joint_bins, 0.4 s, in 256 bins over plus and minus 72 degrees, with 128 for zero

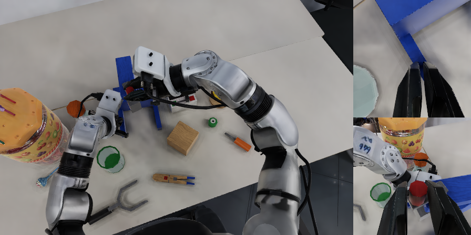R joints -85 -51 34 11 57 50 46, 357 -11 243, 28 86 -42, 95 -31 -1, 17. L joints -76 23 -35 35 -28 67 -22, 403 45 32, 41 -36 -84, -65 -76 0, 2. Camera 90 -20 680, 37 -14 -92, -35 -94 0

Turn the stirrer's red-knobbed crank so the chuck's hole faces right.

127 125 130 136 123 122 138 28 128 128 129 128 128 129 129 6
